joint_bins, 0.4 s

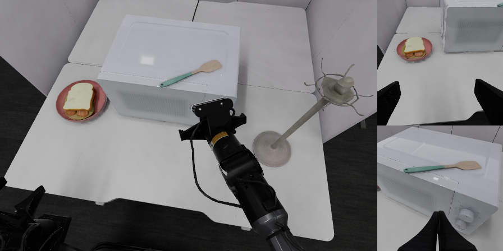R joints 28 75 -57 -16 17 15, 370 -127 301, 77 36 -52, 42 -91 1, 0. L joints 2 0 -28 -8 62 6, 110 289 267, 88 -6 -47, -5 -100 3, 100. Camera 98 -129 783, 42 7 -90, 16 -99 0

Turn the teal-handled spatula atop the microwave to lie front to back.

131 161 93 127 131 130 0 128 128 128 128 128 128 255
